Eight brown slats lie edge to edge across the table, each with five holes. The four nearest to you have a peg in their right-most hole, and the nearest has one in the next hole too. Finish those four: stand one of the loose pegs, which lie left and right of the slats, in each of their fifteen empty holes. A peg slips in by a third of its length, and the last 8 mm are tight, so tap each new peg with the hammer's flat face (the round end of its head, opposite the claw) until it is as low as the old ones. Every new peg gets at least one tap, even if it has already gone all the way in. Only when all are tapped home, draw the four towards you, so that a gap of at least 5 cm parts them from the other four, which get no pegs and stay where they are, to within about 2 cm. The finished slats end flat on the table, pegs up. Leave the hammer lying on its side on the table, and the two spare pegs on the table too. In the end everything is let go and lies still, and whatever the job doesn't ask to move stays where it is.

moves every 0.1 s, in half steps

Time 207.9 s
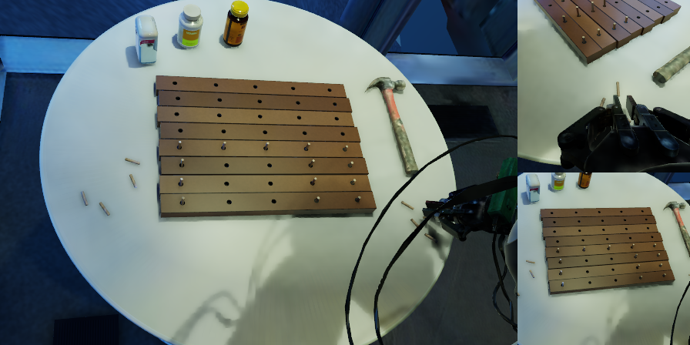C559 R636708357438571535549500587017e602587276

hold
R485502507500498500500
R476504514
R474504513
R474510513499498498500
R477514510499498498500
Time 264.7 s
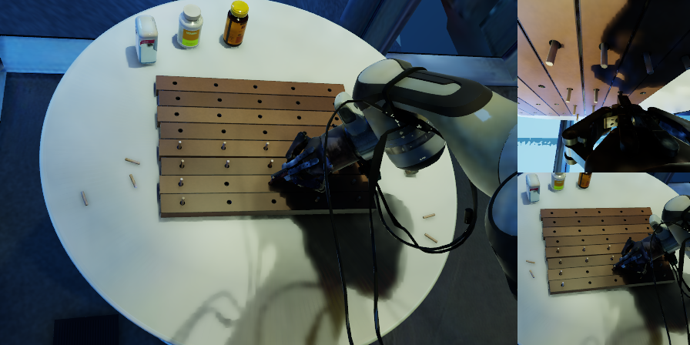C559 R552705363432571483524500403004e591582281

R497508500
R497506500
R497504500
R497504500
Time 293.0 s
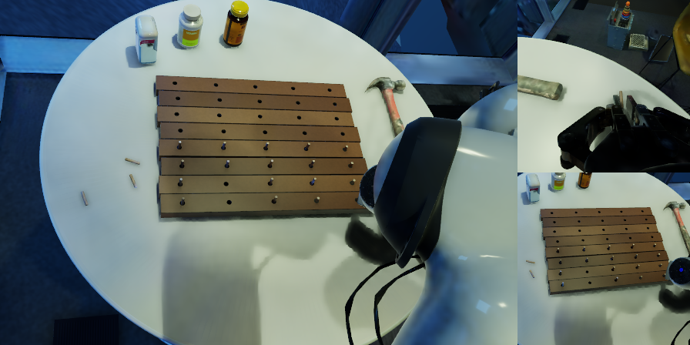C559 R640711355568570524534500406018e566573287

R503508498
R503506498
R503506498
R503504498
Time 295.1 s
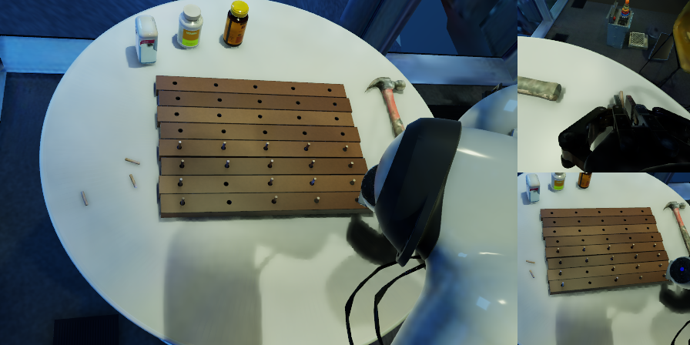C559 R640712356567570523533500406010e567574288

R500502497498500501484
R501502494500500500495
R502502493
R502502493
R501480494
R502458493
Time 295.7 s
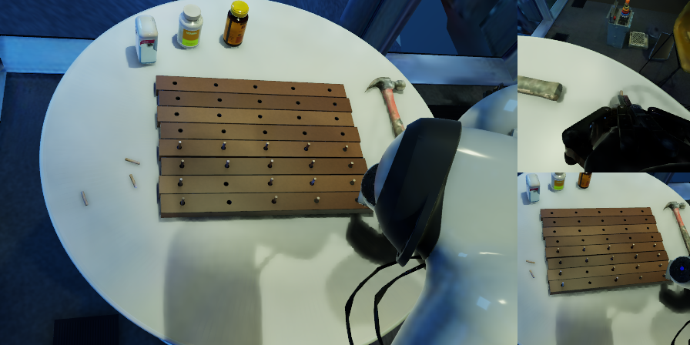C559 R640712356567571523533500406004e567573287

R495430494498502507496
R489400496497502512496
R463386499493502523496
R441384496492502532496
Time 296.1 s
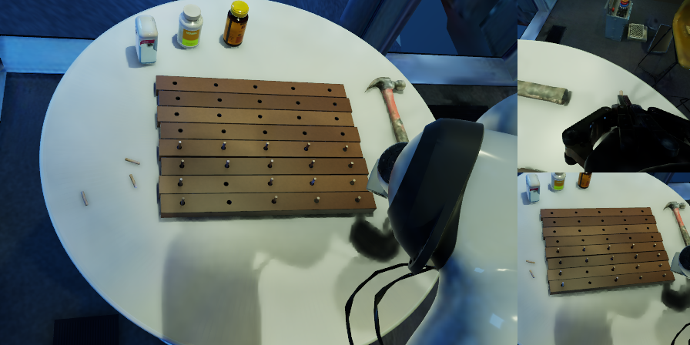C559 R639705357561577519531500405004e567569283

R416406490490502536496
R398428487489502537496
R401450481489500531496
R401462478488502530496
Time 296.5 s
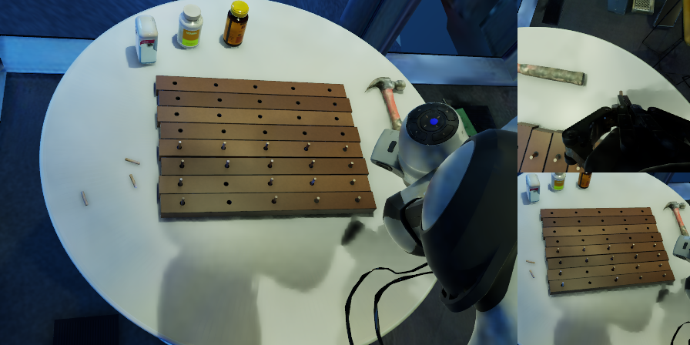C559 R626697359545588516529502404004e568561274

R400468477485502530496
R406470478487502528496
R403470477487502528496
R400470477485502530496
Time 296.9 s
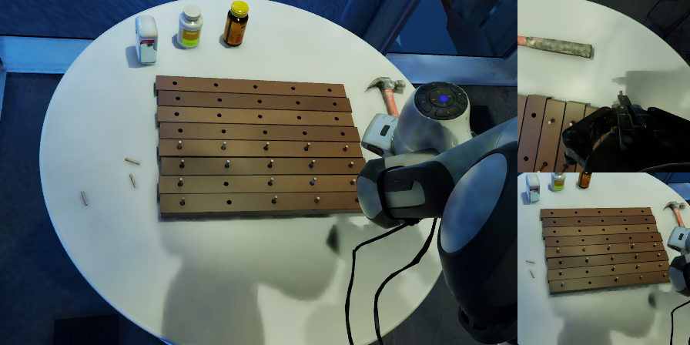C559 R613696360529595511527503404004e568559270

R407472476485502527496
R403472477485502530496
R401474478485502532496
R409474478485502530496
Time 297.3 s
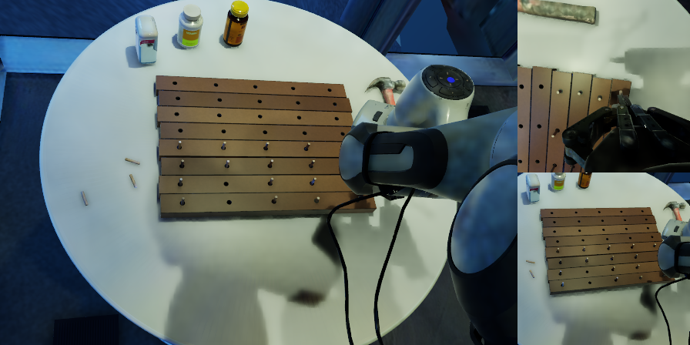C559 R599695360513599506525503403004e568557268

R407474482485502530496
R405474486486502531496
R410476487487500528496
R407476489486500531496
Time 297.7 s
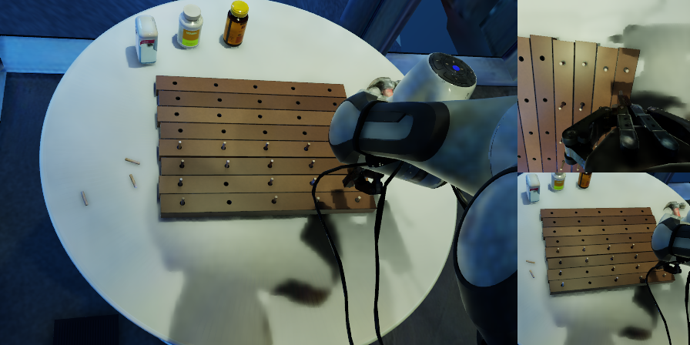C559 R586694359496600502522502402004e569557267

R402478488486500534496
R409480491488500533496
R405484493488500533496
R401488494487500536496
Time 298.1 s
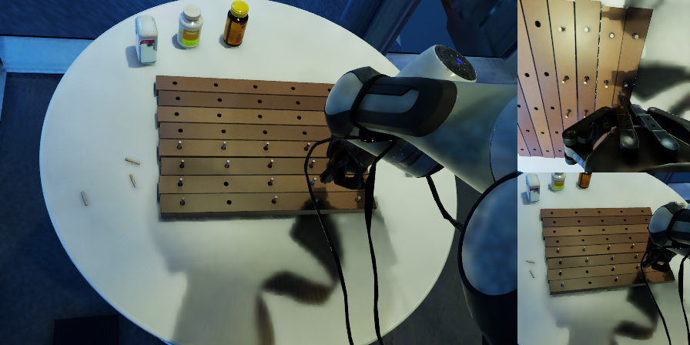C559 R573692359480598498519502402004e569557267

R408492493488498533496
R404492494487498536496
R399494495489498537496
R407492495489498534496
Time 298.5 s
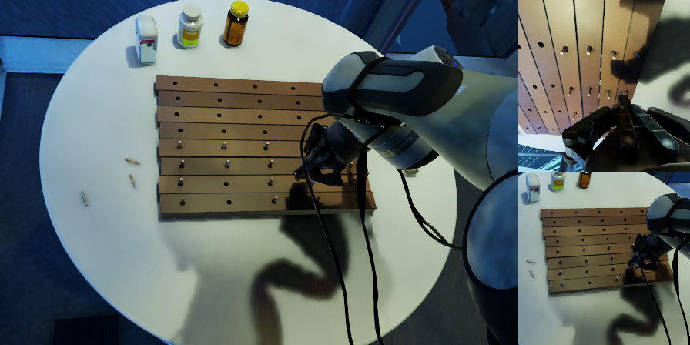C559 R560693360463593495517502402004e571559269

R402496496489498537496
R399498495489500537496
R412498495490498533496
R414506494490498533496
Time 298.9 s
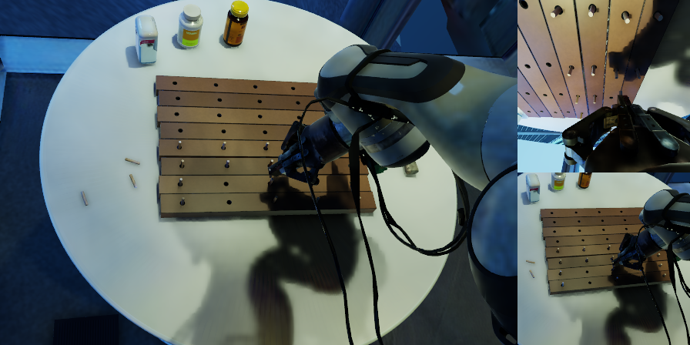C559 R547694361448585494515502401004e574562272

R415510493490496533496
R430508492491496527496
R437510491491496525496
R443510492493496521496
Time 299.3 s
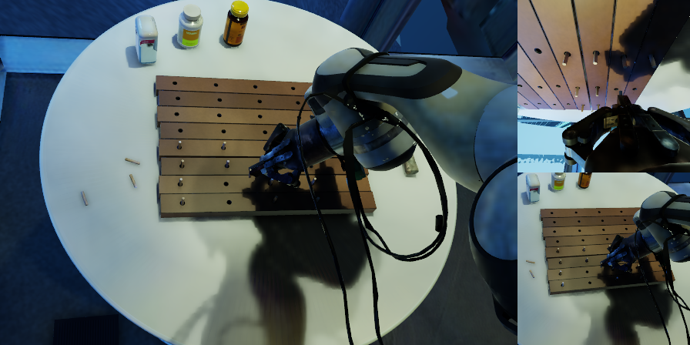C559 R539697361438578493513501401004e578567276

R447508491492496519496
R459502489494494515496
R463502489494494512496
R466502489496494511496
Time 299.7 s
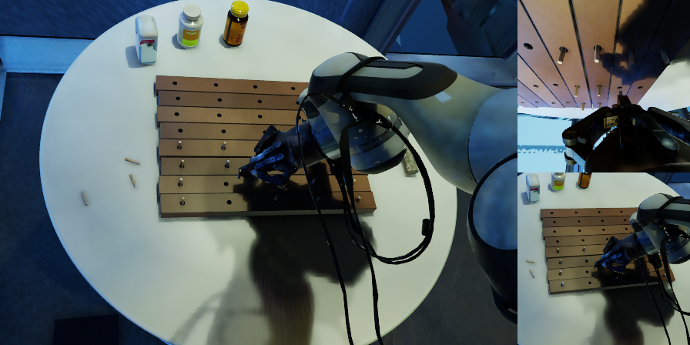C559 R535699362434575492512501401004e580570278

R467502488496494511496
R467502488496494511496
R472504487496494508496
R476506489496494508496
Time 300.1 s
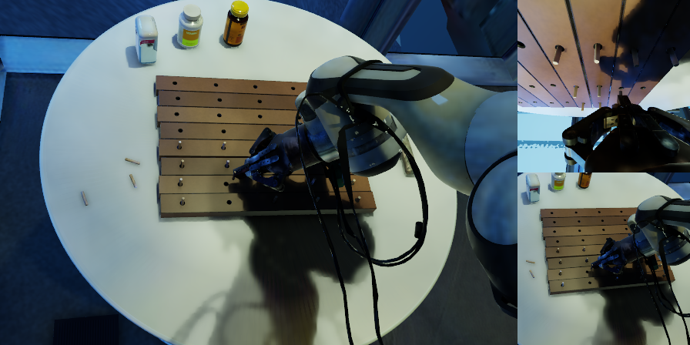C559 R533701361432573492512501401004e581572280

R479504489497494505496
R481502489497494505496
R483498488498494504496
R483494488497494502496
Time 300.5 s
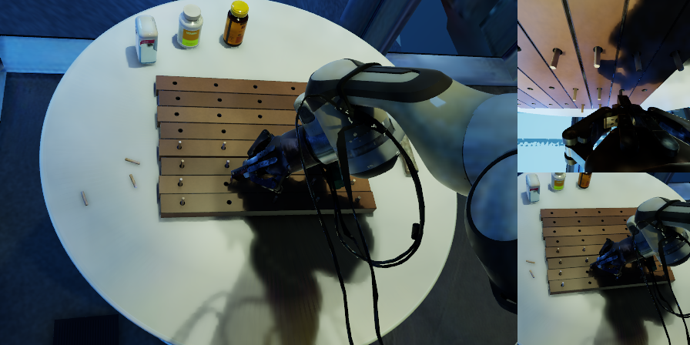C559 R532703362431572492512501401004e581573281

R483492488497494502496
R483492488497494502496
R483492488497494502496
R484492487497494502496
R490494490
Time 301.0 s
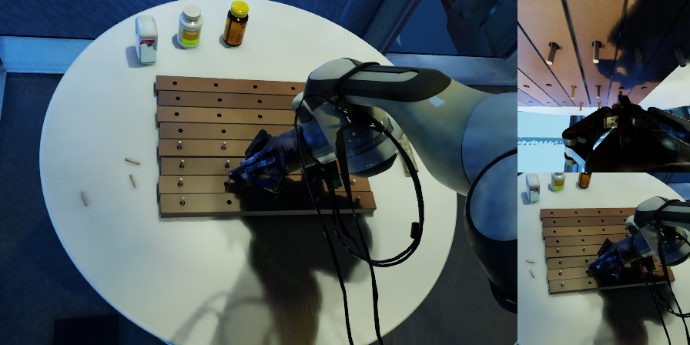C559 R530702361430571490514500401004e581573281

R495496494
R499496496
R503498498
R506500498
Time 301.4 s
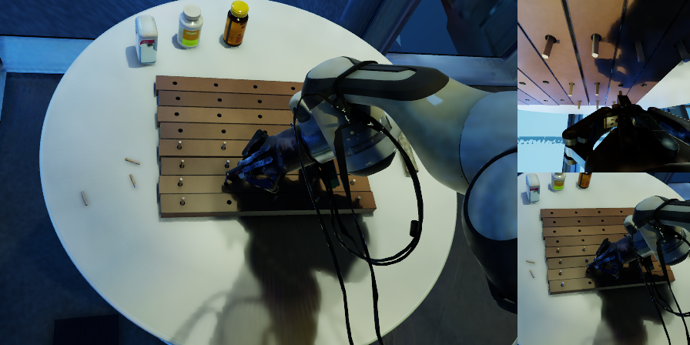C559 R529702360430570489515500401004e581573281

R506500498
R506500498
R503500498
hold
hold
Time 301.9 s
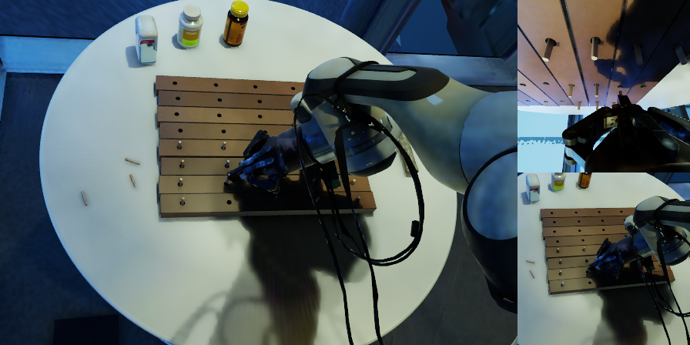C559 R530702360430570489515500401004e581573281

hold
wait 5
R498502497
R498504497
R498506497
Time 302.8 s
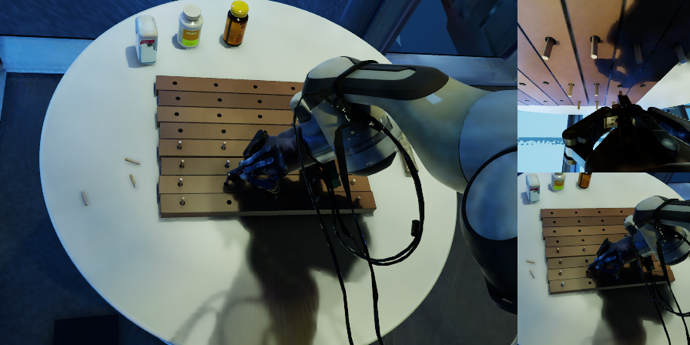C559 R530702360430571489515500401004e580573281

R499508498
R498508501
R498510501
R500510503
R500512503
R498512504
R498512504
R499512506
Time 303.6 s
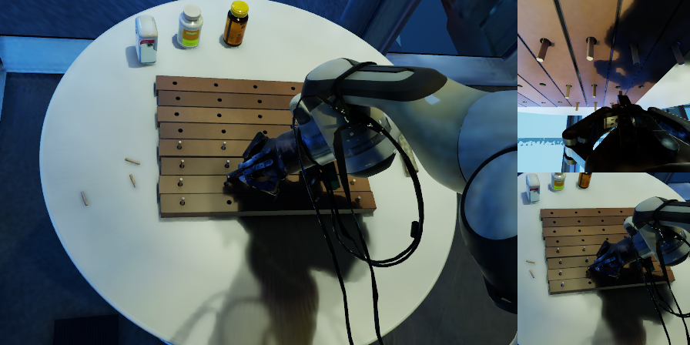C559 R530703359430571488516499401004e580573281

R499512506
R499510506
R498510507
R498510507
R498508507
R499506508
R501504507
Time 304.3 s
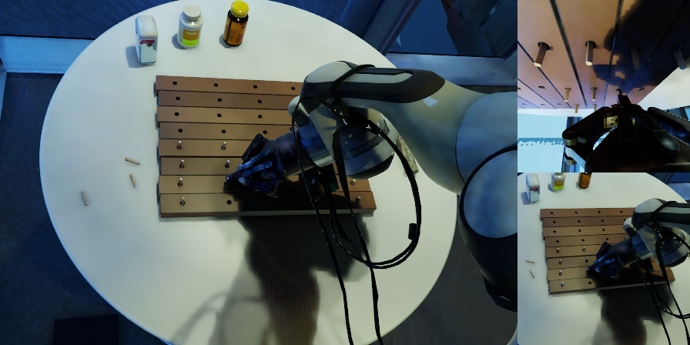C559 R530704359430571489515499401004e581574282

R499500506
R499498506
R499498506
R498498504
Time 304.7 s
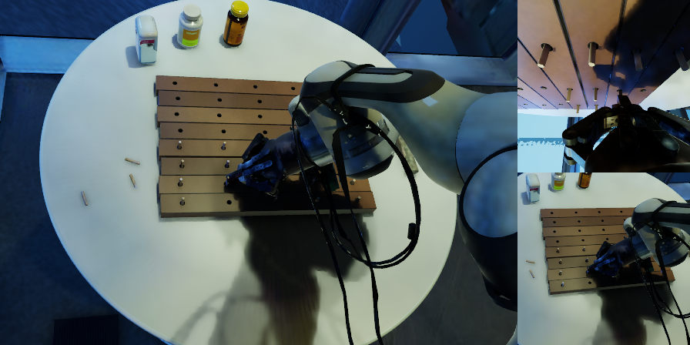C559 R530704360430571489515500401004e581574282

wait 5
R500502500
hold
R502504499
R502504499
R502504499
R503506500
R502506499
R502508499
R502510499
R502510499
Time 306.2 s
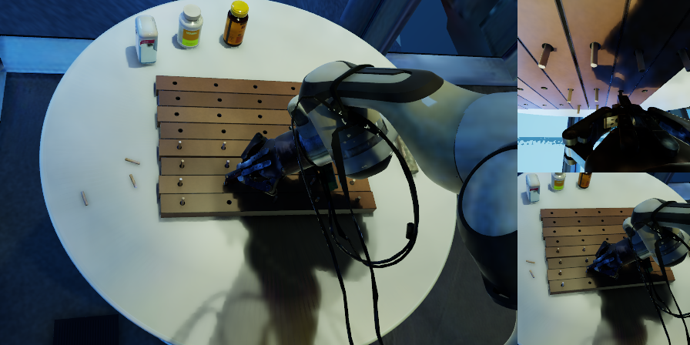C559 R529704360430570489515500401004e581575282

R502510499
R502510499
R502508499
R502508499
R502508499
R502508499
R500506497
hold
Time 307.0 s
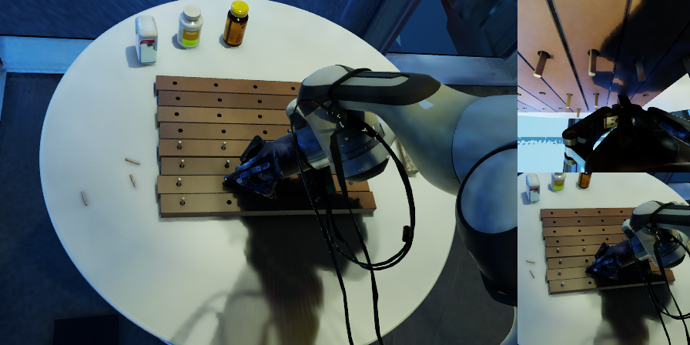C559 R529707360430570489514499401004e582576283

R504492499
R504492499
R503492498
R503492498
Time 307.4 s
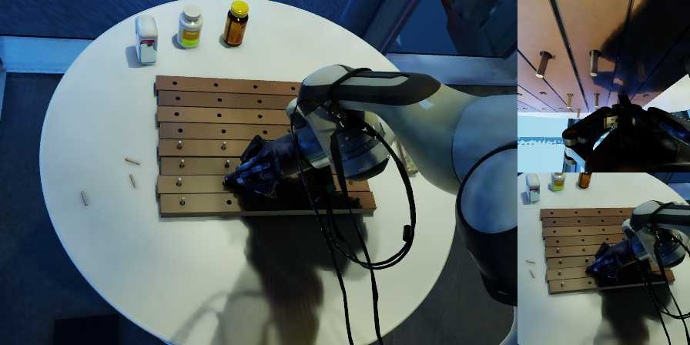C559 R529707360430571489515500401004e582576283

R502492496
R502492496
R502492496
R502492496500500500514
R500492497500500500513
R499494496500500500513
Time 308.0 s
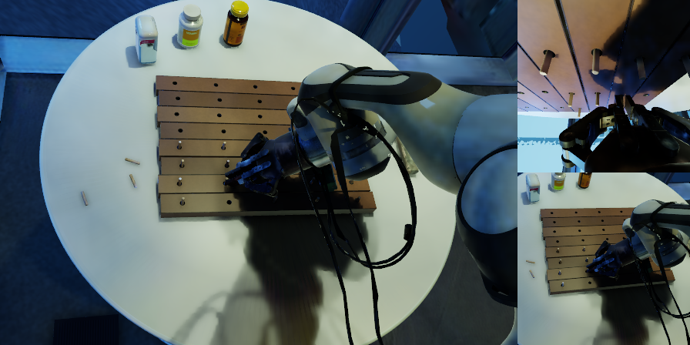C559 R530706361430571490515500401015e581575283

R498496494
R497480492
R497464492
R495444494499496496500
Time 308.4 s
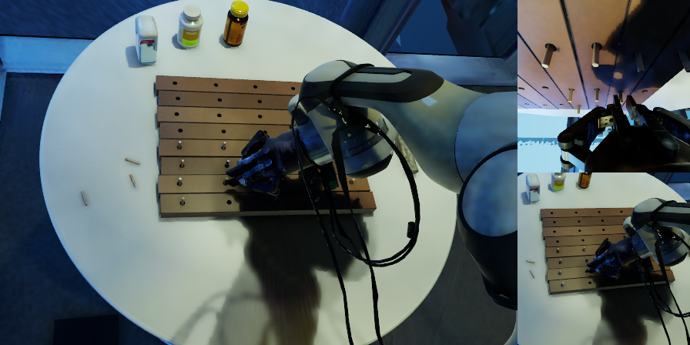C559 R530703360430571489516501401017e580574282

R493432495500492490500
R483438491501482482500
R474454487503476472500
R461474483507470467500
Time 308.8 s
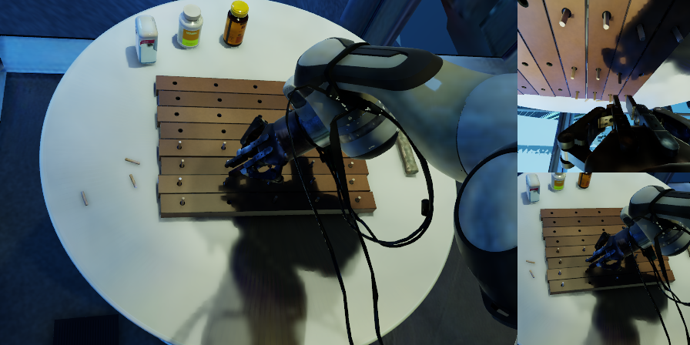C559 R528695360438577484527501404017e575568279

R451488480507468464500
R448498480510466464500
R451504483514466463500
R453508486517468464500
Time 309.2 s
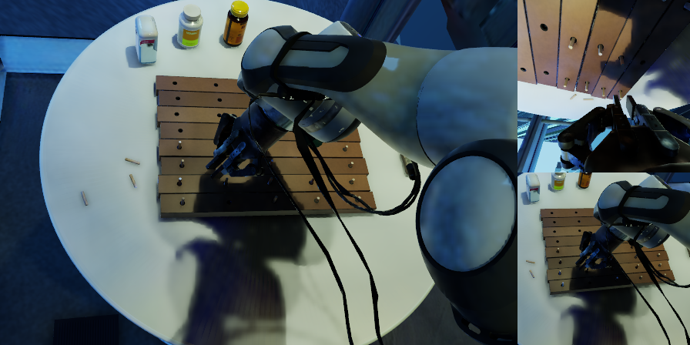C559 R519693356456587476546500411017e565563277

R456508489521468465500
R457508491524468466500
R457508491527468466500
R457506491528468468500
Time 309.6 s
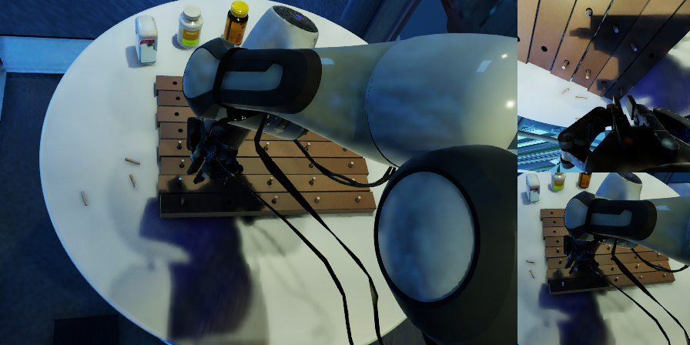C559 R511693353475595479563499423017e557560276

R454504490529468469500
R453504492532468472500
R453502492533468474500
R453502492534466478500
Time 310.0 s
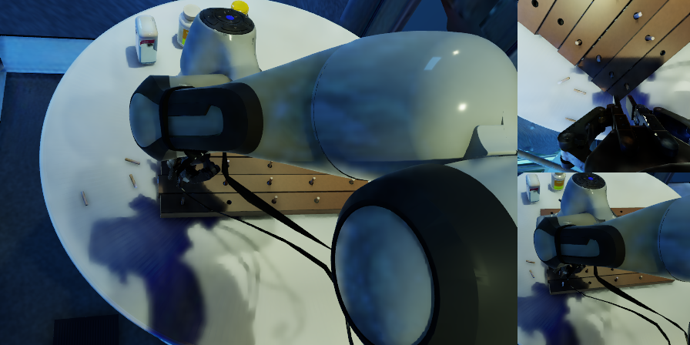C559 R504693351493599489578498437017e549557272

R451502490535466480500
R449502490536466481500
R447502488536466484500
R444500488536466487500
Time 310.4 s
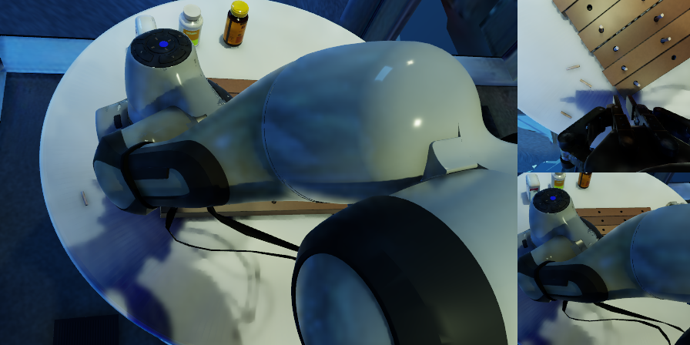C559 R497694349505600505589497454017e542555268

R442500487537466489500
R442498487538466493500
R439500484538466496500
R437500481537464499500
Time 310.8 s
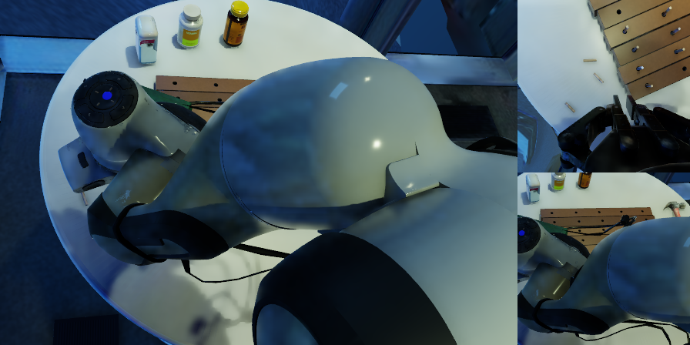C559 R490694347510596525596497473017e537554264

R435500480537464499500
R434500478535464503500
R435502475534466504500
R436506474531468506500
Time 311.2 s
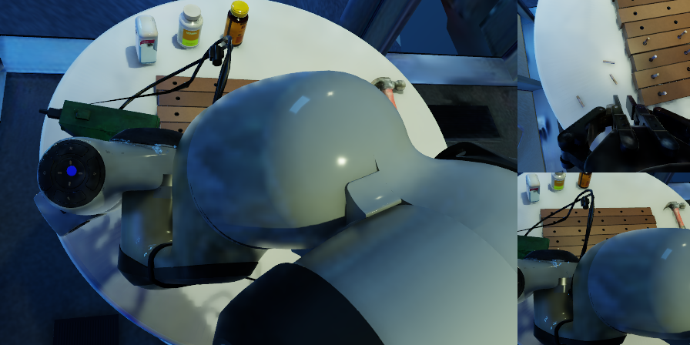C559 R482693346507589546600496492017e533553262

R438512473527468509500
R439520474523470510500
R442528475519472511500
R445538479516476510500
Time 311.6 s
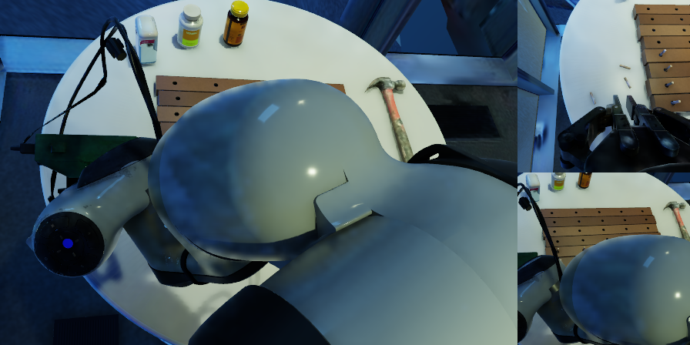C559 R476693343497580560600497509017e530554261

R450550481515478509500
R450558486513482510500
R449562484510484510500
R455556485505488509500
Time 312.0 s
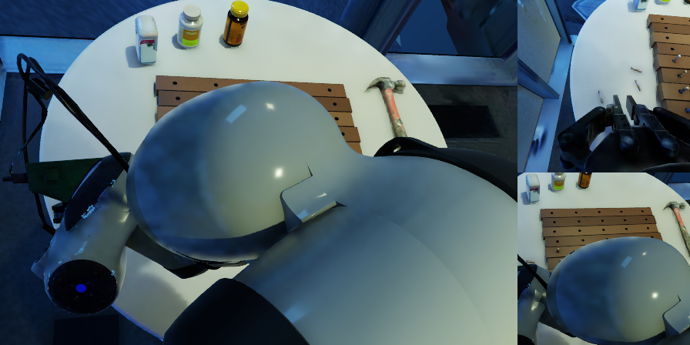C559 R472698342489574567598497519017e527556263

R459552487503490508500
R464548487501492507500
R466546486501492507500
R469542486498494507500
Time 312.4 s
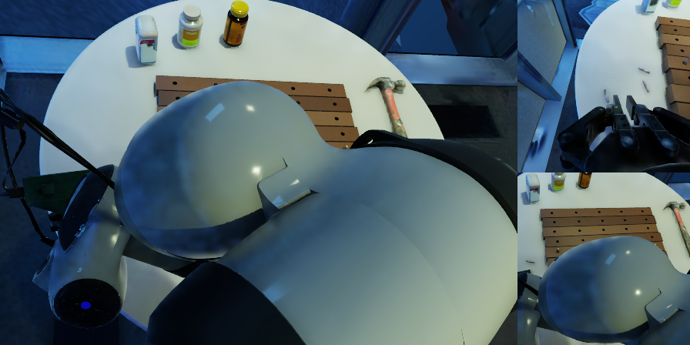C559 R470701342485571569597497524017e525558266

R470542485498496507500
R473544485498496507500
R475544484498498507500
R476542483495498507500
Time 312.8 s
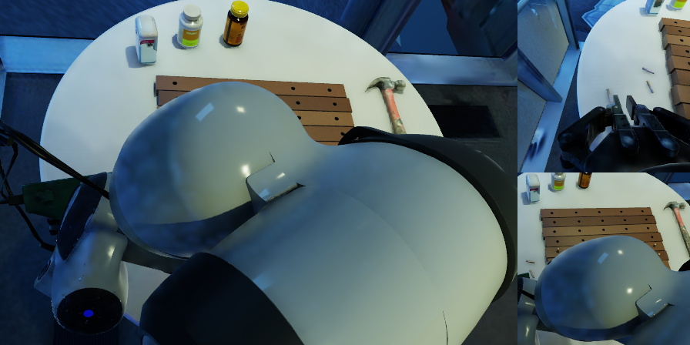C559 R469703342484569570597497526017e524559267

R478540485495500507500
R479534486492500506500
R479532486492500506500
R480530485492500506500
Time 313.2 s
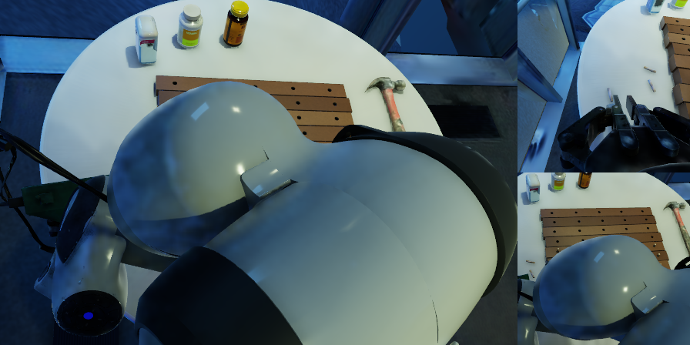C559 R469704342483569571597497526017e524560268

R480530485492500506500
R482530484492500506500
R482530484492500506500
R483526485494500505500
R488520491
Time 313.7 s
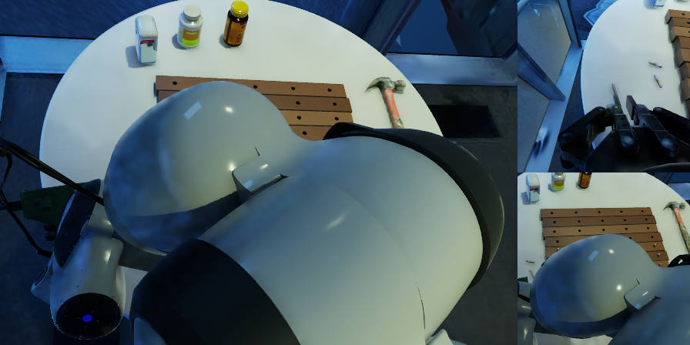C559 R467707340482570569597500526017e523561269

R493510495
hold
hold
R503494500
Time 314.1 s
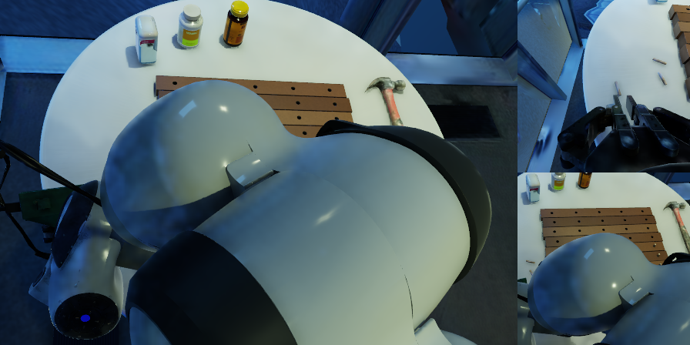C559 R466708340482571568597500526017e522562271

R503494500
R502494499
R502494499
R502494499
R502494499
R502494499
R502496499
R503496498
R503498498
R503498498
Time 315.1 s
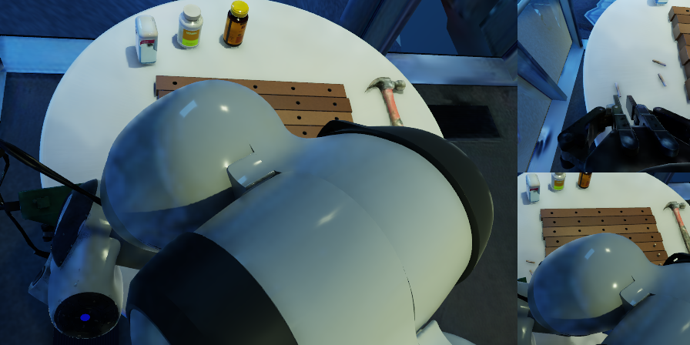C559 R466708340481570569597501526017e523562270

R505500496
R505500496
R504500499
hold
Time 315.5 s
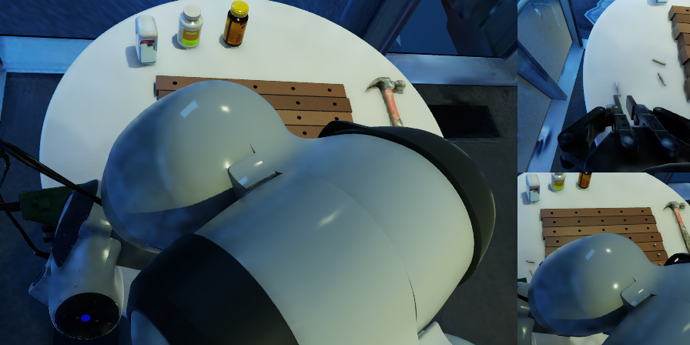C559 R466708340481571568597500526017e523562270

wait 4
R496506514500498500500
R493508526
R492510529500496500500
R490516533
R488522533
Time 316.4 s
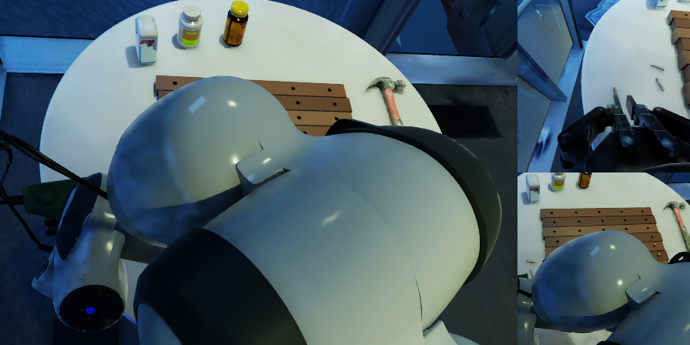C559 R466706343481570569596501526017e523562271

R488528530499496498500
R487534526
R489538521498496497500
R491538517
